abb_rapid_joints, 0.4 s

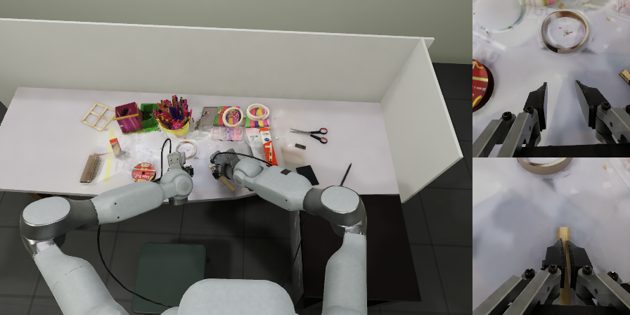R joints 14 77 -82 61 96 -23 7, 652 98 13, 43 42 -80, 69 -72 0, 8. L joints -18 -47 77 -94 -126 4 -55, 615 214 74, 56 10 -82, 18 -98 0, 30. Camera 37 10 1233, 48 0 -88, 4 -100 2
T_ROB_R: MoveAbsJ [14.5,77.0,-82.0,61.3,96.1,-22.8,6.7], vmax, fine, tool0;
T_ROB_R: g_MoveTo 7.6;
T_ROB_L: MoveAbsJ [-18.2,-47.2,77.3,-94.3,-125.6,4.2,-55.3], vmax, fine, tool0;
T_ROB_L: g_MoveTo 30.3;

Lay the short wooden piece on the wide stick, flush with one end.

T_ROB_R: MoveAbsJ [14.3,77.2,-81.9,61.3,96.6,-22.8,7.6], vmax, fine, tool0;
T_ROB_R: g_MoveTo 22.6;
T_ROB_L: g_MoveTo 32.1;
